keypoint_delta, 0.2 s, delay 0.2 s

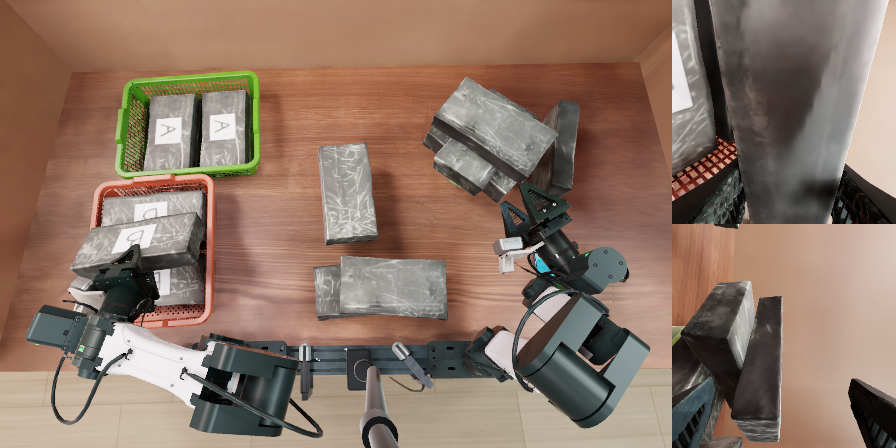R 325 703 275, -51 -1 86, -3 -100 -3, 88. L -387 729 165, -7 51 86, -12 -86 50, 48. Camera 913, -2 95 31, 100 2 0

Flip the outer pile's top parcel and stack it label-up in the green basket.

R553514520497505497503496502 L484499473510533481497457526
